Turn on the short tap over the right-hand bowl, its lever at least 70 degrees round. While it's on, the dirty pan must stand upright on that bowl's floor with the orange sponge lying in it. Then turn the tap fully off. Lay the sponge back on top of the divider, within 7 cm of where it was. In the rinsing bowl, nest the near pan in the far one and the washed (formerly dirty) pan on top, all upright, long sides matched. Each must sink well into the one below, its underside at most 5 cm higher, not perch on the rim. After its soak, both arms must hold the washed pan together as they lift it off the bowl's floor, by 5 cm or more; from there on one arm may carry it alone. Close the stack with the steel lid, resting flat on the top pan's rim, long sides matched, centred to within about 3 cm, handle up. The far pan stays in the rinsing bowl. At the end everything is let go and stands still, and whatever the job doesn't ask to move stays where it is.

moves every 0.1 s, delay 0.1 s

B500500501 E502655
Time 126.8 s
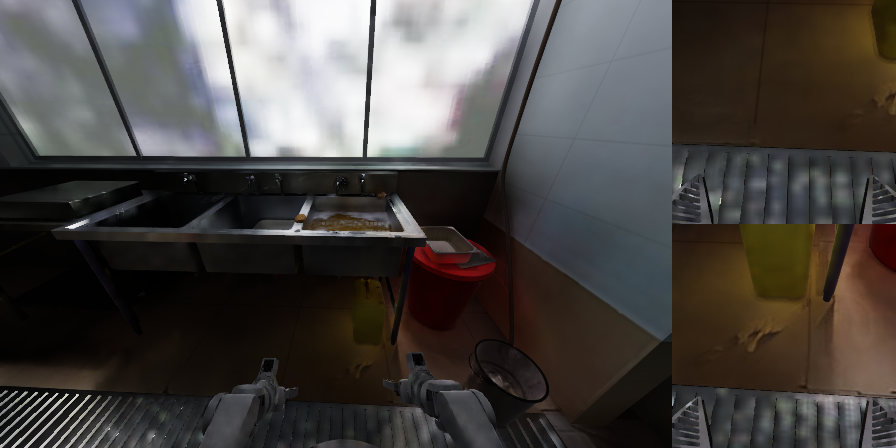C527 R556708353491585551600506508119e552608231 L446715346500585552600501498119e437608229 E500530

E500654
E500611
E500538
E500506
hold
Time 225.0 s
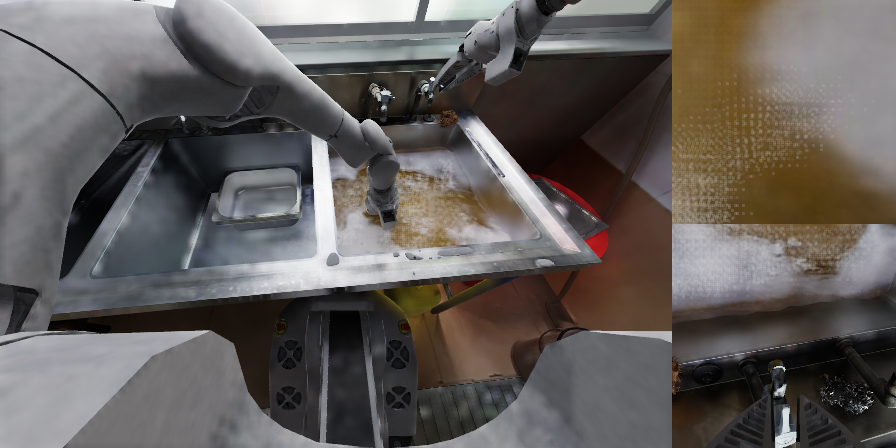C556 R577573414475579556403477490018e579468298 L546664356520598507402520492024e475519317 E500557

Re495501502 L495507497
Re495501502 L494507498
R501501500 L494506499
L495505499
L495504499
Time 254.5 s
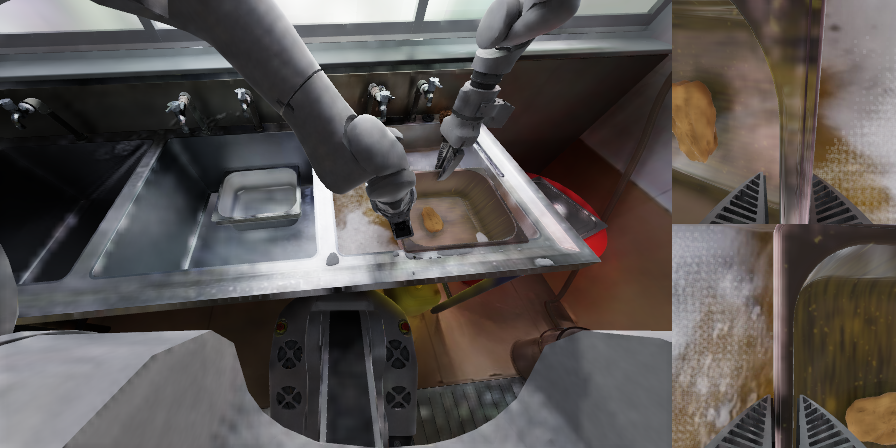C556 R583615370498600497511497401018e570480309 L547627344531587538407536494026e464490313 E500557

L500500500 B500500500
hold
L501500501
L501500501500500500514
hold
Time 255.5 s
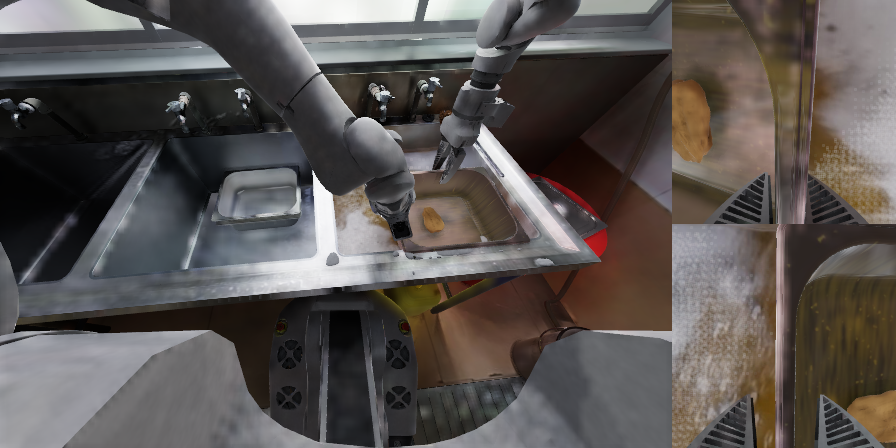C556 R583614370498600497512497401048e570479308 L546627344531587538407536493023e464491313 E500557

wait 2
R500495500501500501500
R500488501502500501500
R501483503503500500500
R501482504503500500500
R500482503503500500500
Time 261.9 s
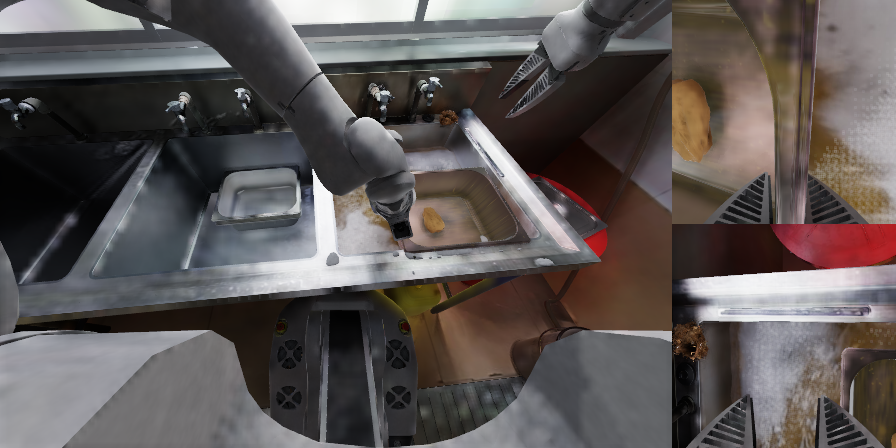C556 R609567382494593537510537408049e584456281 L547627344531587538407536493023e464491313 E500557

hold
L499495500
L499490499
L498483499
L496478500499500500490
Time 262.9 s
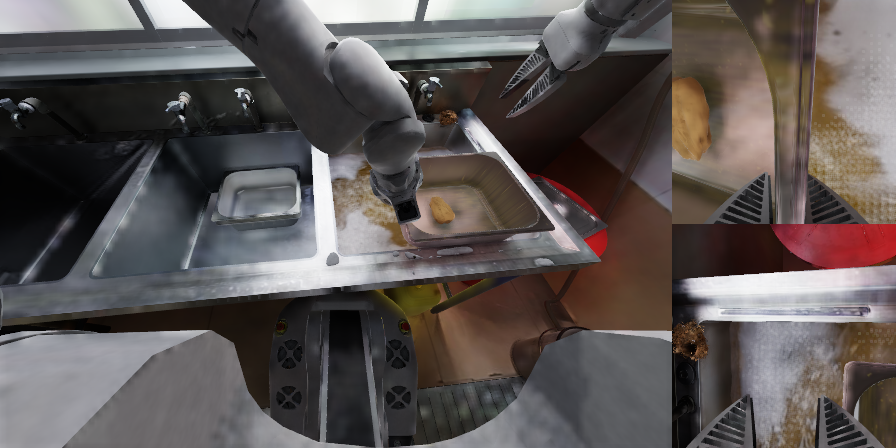C556 R609567382494593537511537408049e584456281 L545611342532588535407536493023e455479309 E500557

L469449508500499500490
L463457509
L463463510
L460469510
L461469510
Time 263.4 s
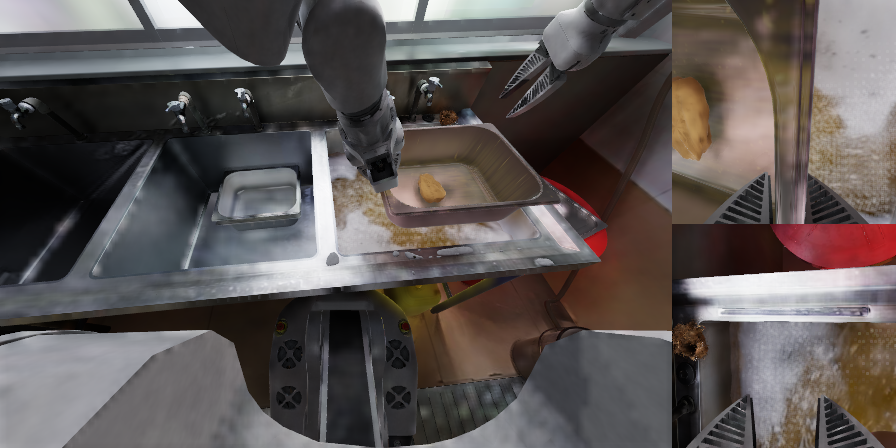C556 R609567382494593537511537408049e584456281 L529590344532589533407536493023e431467295 E500557

L457467510
L453464510
L452462511
L452461511
L456464511
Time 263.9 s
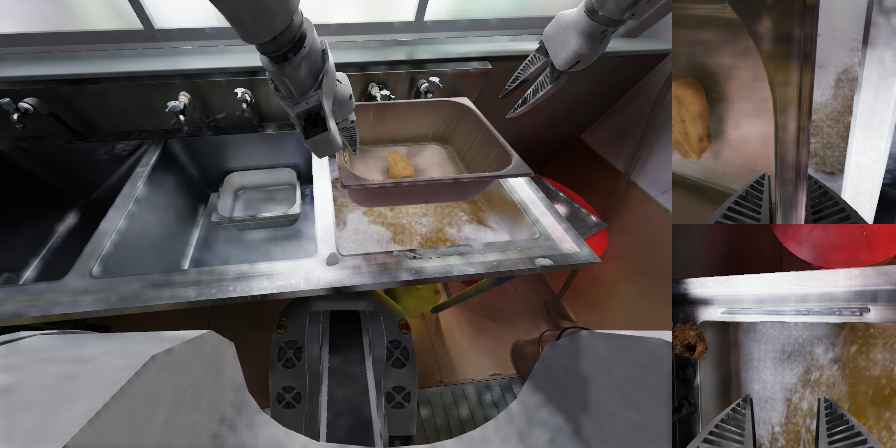C556 R609567382494593537511537408049e584456281 L506575347531589533407535493023e408468278 E500557

L460467510
L477480507
L492491505
L498498501
L498499501
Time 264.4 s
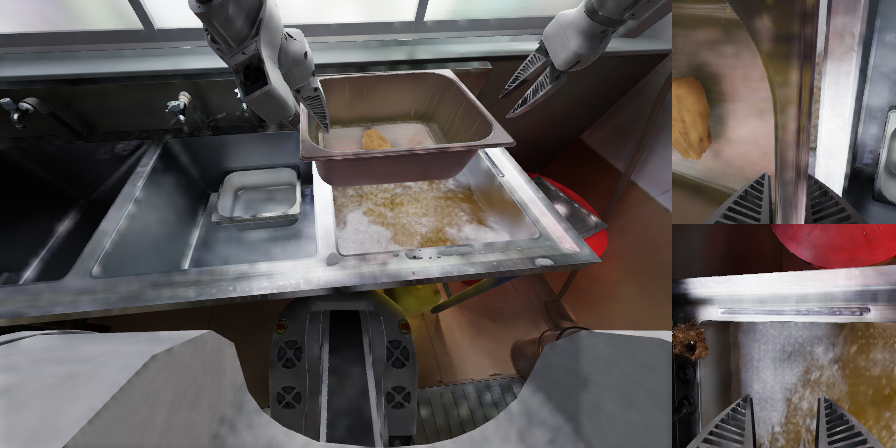C556 R609567382494593537511537408049e584456281 L494565349532588534407537493023e397473268 E500557

L498499501
L498500501
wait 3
L498498503e499501500
L495496509501501498490e497503498
L492493516503503497490e494505495
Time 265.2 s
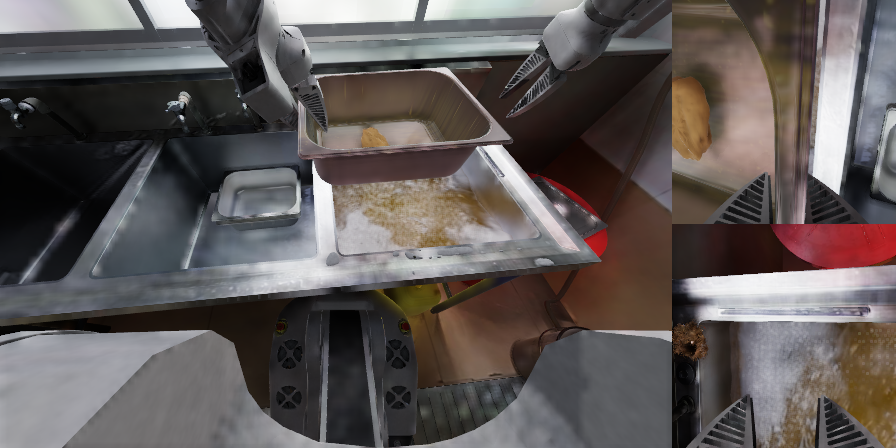C556 R609567382494593537511537408049e584456281 L492565350532588534407537492023e396474267 E500557

L487490521505504497490e492507492
L480489524505504496490e490509490
L472492523505505496490e488511488
L465496520505505497490e487514487
L459503513503505498490e487516487
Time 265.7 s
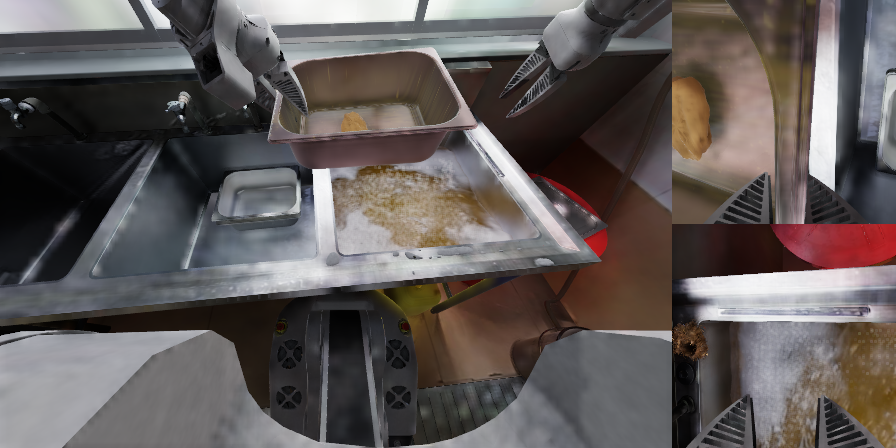C556 R609567382494593537511537408049e584456281 L481563361539584538409541502023e392479264 E500557

L454511505500506498490e487518488
L451520494497506498490e488520489
L450528483495505499490e488521489
L453532474493505499490e490521490
L459533468491505498490e491520492
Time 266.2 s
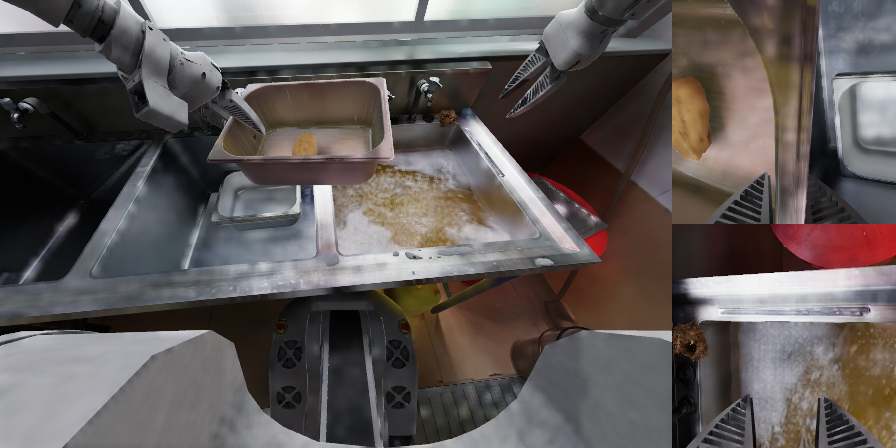C556 R609567382494593537511537408049e584456281 L457574361542585532409541508023e386487258 E500557

L464533463490505497490e493519494
L471531460489504497490e494518495
L479524463490503497490e496515496
L487518471493502498490e497511497
L494509482496502498490e498506498
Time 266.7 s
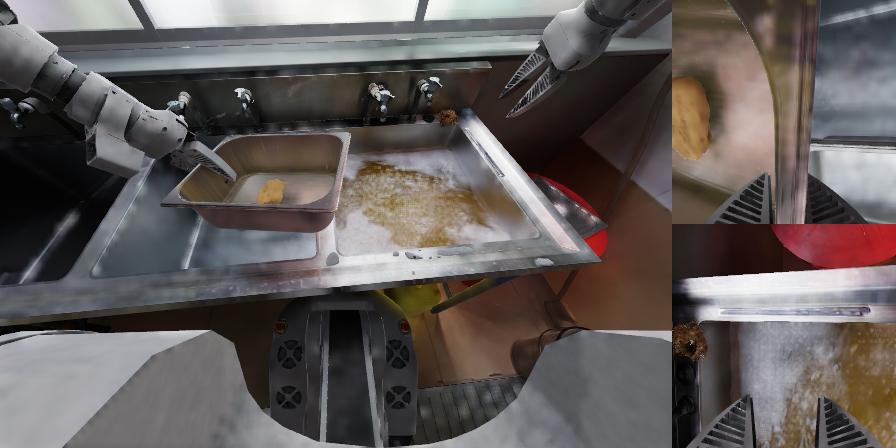C556 R609567382494593537511537408049e584456281 L437593341545589512411544506023e382497256 E500557

L501498495e499502500
L503497497
L503500496
L503499497
L503499498
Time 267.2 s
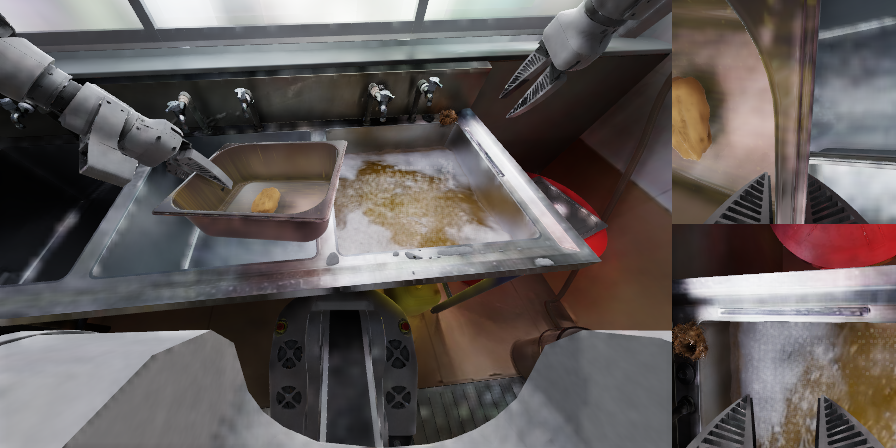C556 R609567382494593537511537408049e584456281 L436594338546588510411546507023e382498255 E500557

L503499498
L502499498
L502499498
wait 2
L498501502499499500490e501497502
L493504508499497500490e502496505
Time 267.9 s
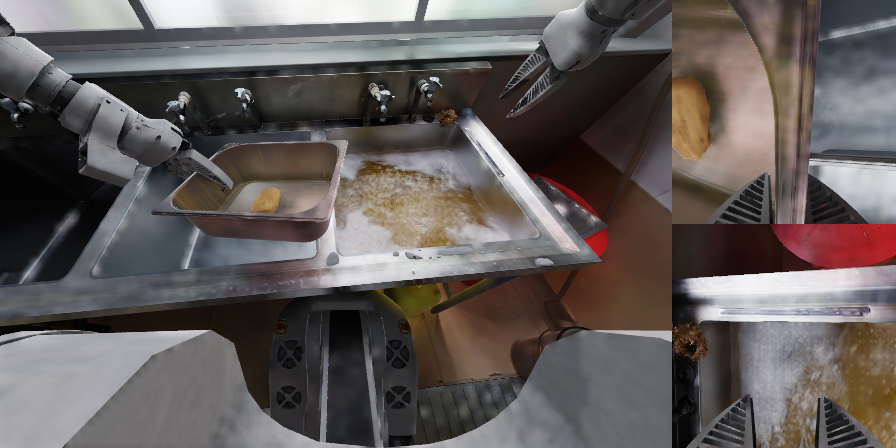C556 R609567382494593537511537408049e584456281 L436594338547588510412546507023e382498255 E500557

L484511515499493500490e502495507
L473517523499490501490e503494511
L466519530499488502490e505494516
L460524534500487502490e506495522
L454530536500488503490e507497526
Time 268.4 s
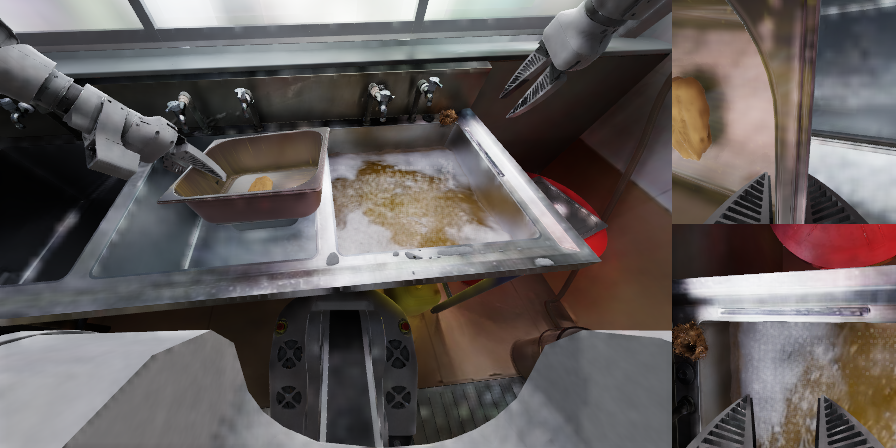C556 R609567382494593537511537408049e584456281 L426599349545588516412546493023e384495261 E500557

L452530540501489504490e509499531
L453536539501490505490e510503535
L453540536502493506490e511508536
L460538536503495505490e512513537
L466540532503498505490e513517536
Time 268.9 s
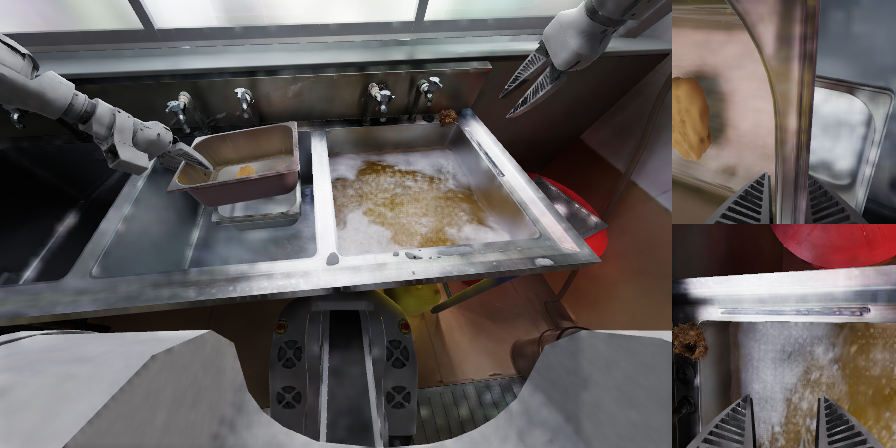C556 R609567382494593537511537408049e584456281 L403612371536589528411542482023e389497276 E500557

L473541528503500504490e513521535
L480542522503502503490e513524532
L487540517502503503490e512525527
L492536512502503503490e510524522
L497531507501503502490e508521517
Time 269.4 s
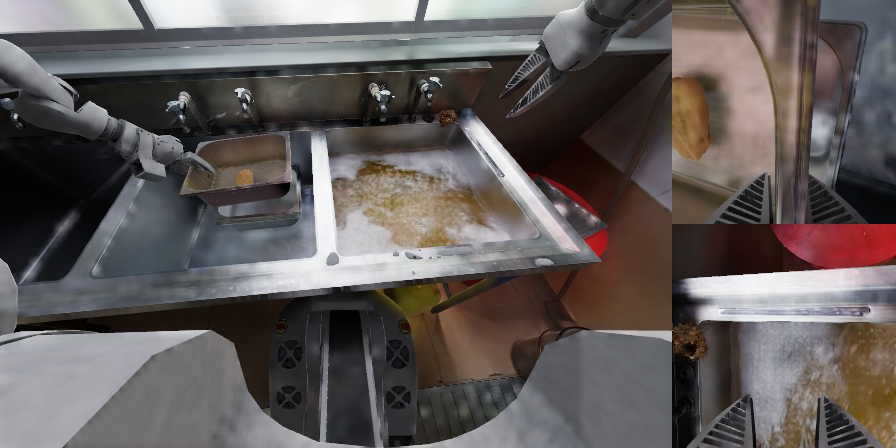C556 R609567382494593537511537408049e584456281 L394629385532588534409539486023e395506292 E500557

L497524504501503501490e507518512
L500515503e504512508
L497508499e502505503
L498501502
L498499502
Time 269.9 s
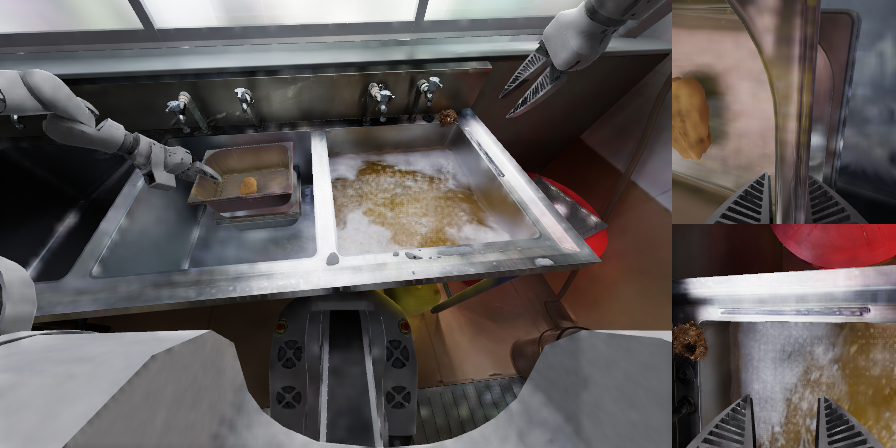C556 R609567382494593537511537408049e584456281 L393637387533588534408538489023e397513296 E500557

L498499502
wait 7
L501502503500501501490
L501505506500501502490
L501507507499501502490
L501504506
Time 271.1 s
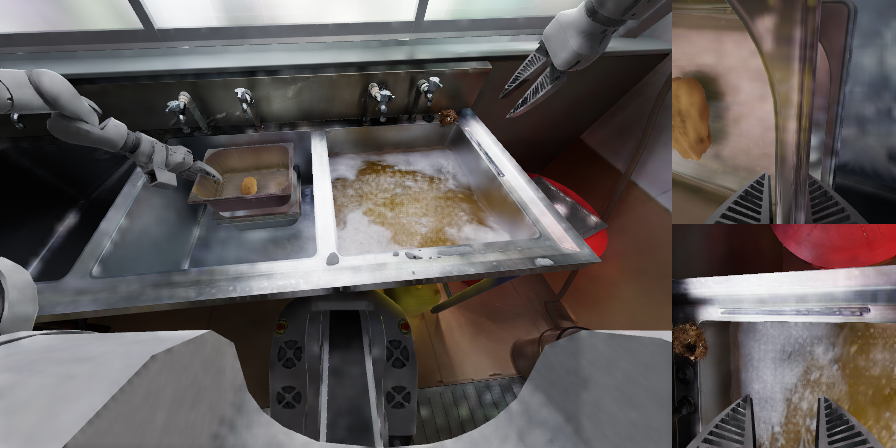C556 R609567382494593537511537408049e584456281 L393638389531589534407536490023e399514298 E500557

L503504506499500501490
L503505506
L503506507499500502490
L503505503
L503506503499500502490
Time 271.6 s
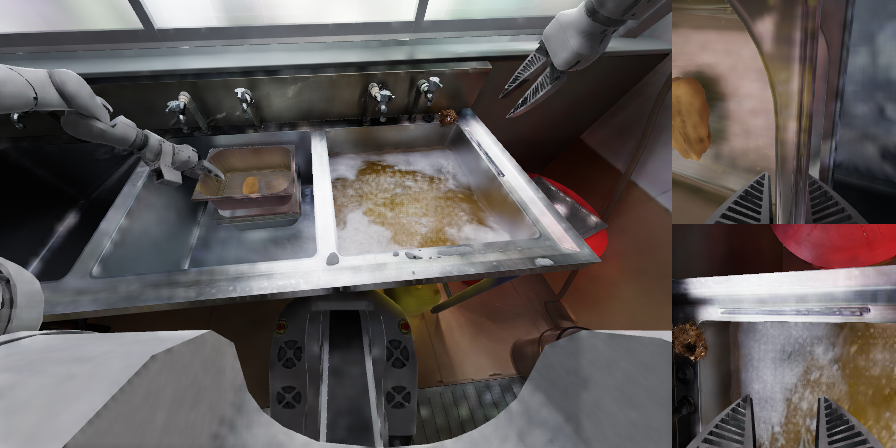C556 R609567382494593537511537408049e584456281 L393640392529590533406534490023e403516303 E500557

L501507503
L502507503500500502490
L501506503500500503490
L502505502
L502503502500500502490
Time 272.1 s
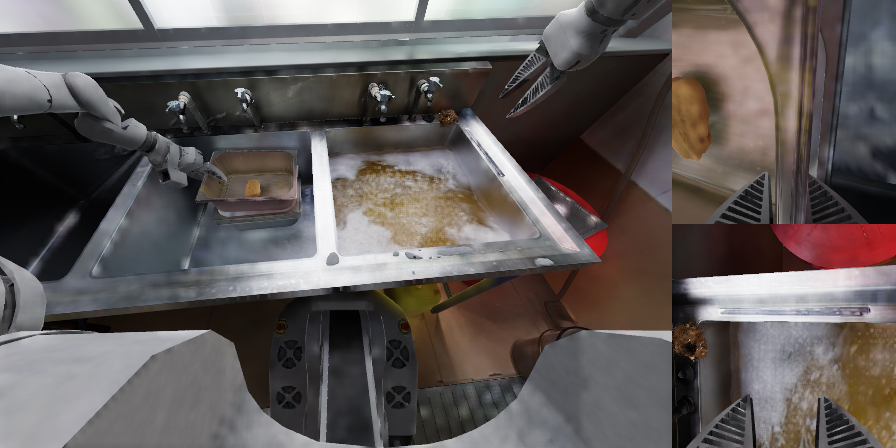C556 R609567382494593537511537408049e584456281 L393644393525591532405529490023e404517304 E500557

L502504501
L502503501500500502490
L501503501
L502502501500500502490
hold
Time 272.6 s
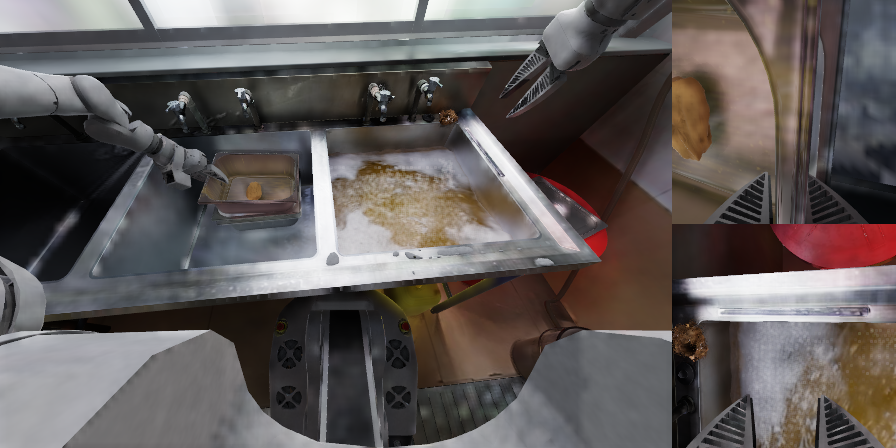C556 R609567382494593537511537408049e584456281 L393646393522593531404526490023e404517304 E500557

L501500501
L501501501
L500502501500499501490
L500502501
L501502501
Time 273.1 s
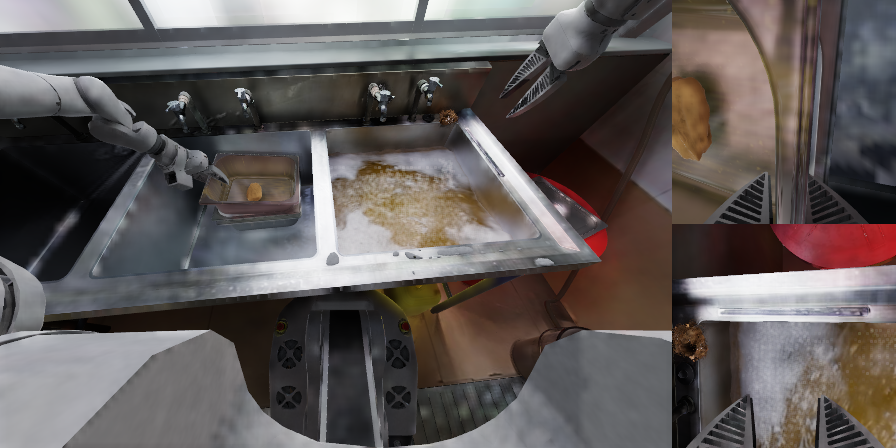C556 R609567382494593537511537408049e584456281 L393647393520593531403524490023e404517304 E500557

L501502501500500501490
L500502500
L501502500
L500502501500500501490
L500503500
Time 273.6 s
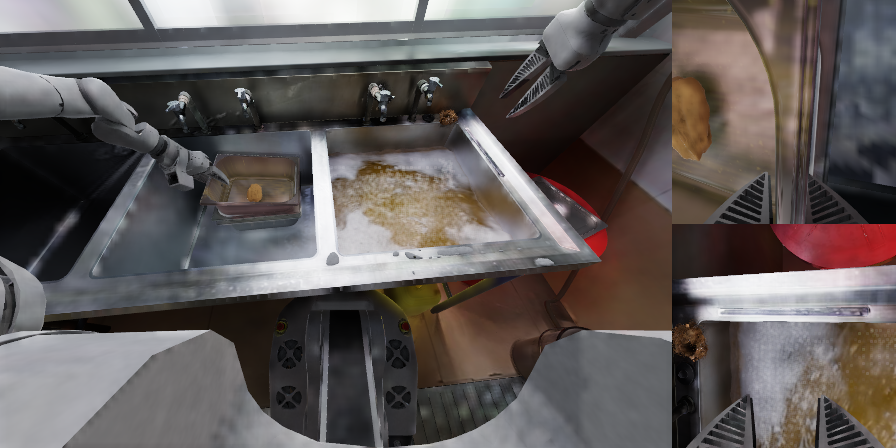C556 R609567382494593537511537408049e584456281 L393648394519593531403523490023e404517304 E500557

L501503500500500501490
L501502500
hold
hold
hold
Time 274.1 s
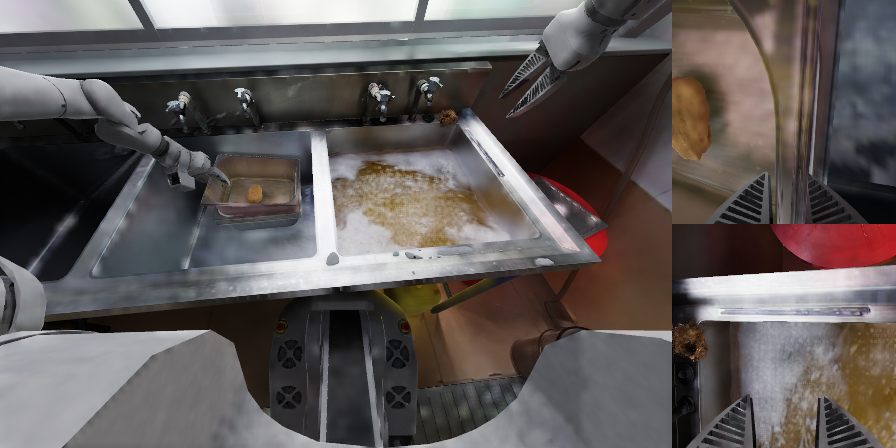C556 R609567382494593537511537408049e584456281 L393649394518593531403521490023e404517304 E500557

L500499499500499500540
L500498499500500500540
L495499500499500506537
L490502499498500511511
L493501499499500509500
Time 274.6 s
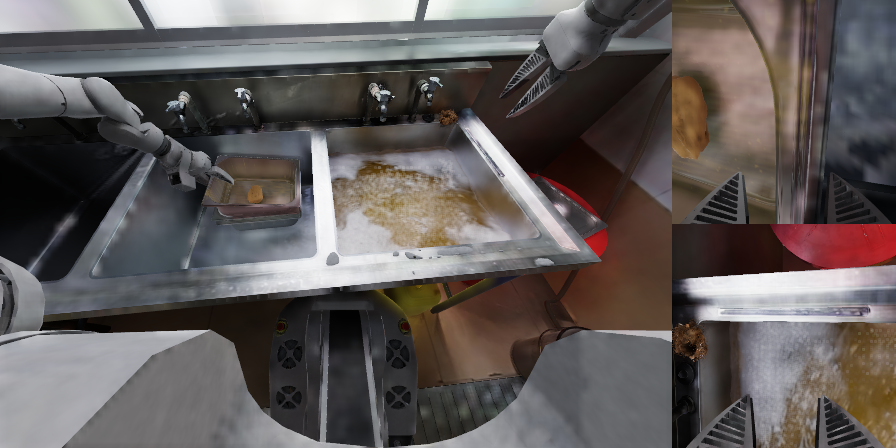C556 R609567382494593537511537408049e584456281 L392649394513594530402517490063e404516304 E500557

L495504499500501506500
L495508498500500505500
L493510498499500505500
L495511497499500504500
L494512496499500504500
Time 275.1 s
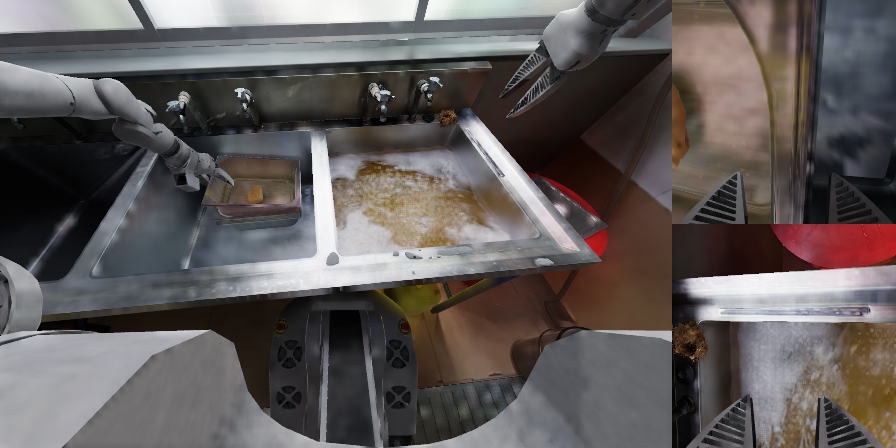C556 R609567382494593537511537408049e584456281 L390651394504595530401507490064e404515304 E500557

L495511496499500504500
L497512496
L498513496
L497513496
L498512497
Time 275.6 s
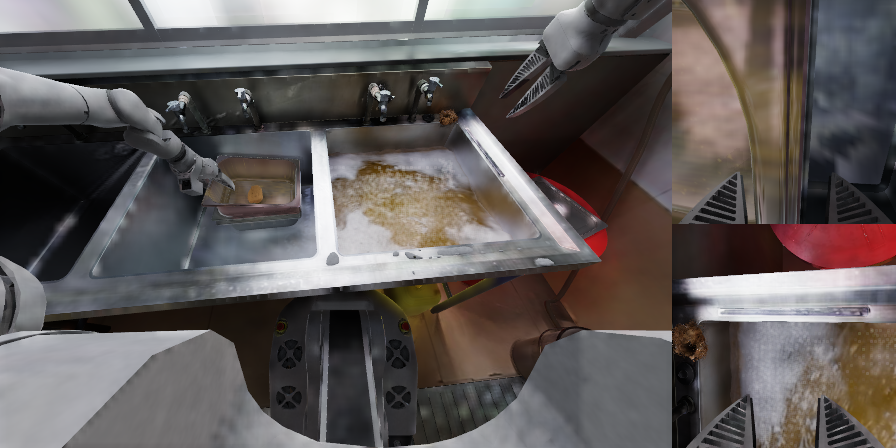C556 R609567382494593537511537408049e584456281 L389656394500595530401503490064e405517305 E500557

L499511498
L499510498
L498509498
L498508498
L499507498
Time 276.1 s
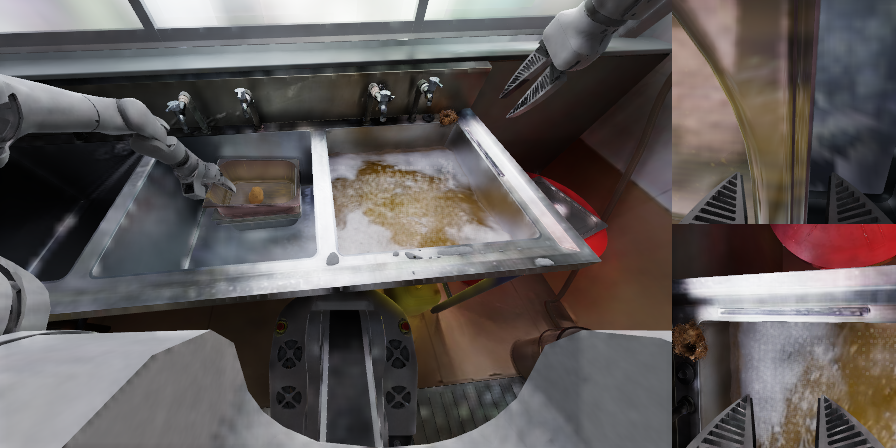C556 R609567382494593537511537408049e584456281 L389660394500595530401503490065e407520306 E500557

L499507498
L499507498
L498506498
L498506497
L499506497
